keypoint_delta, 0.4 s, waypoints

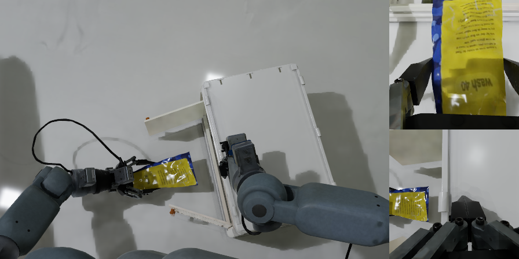R 88 1180 234, -13 87 48, 96 0 26, 0. L -113 1396 207, 86 49 16, 19 -1 -98, 75. Camera 1463, 0 97 24, 100 0 0

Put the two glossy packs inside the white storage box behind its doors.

R503509494502503496502503496 L656502522493496524516495446
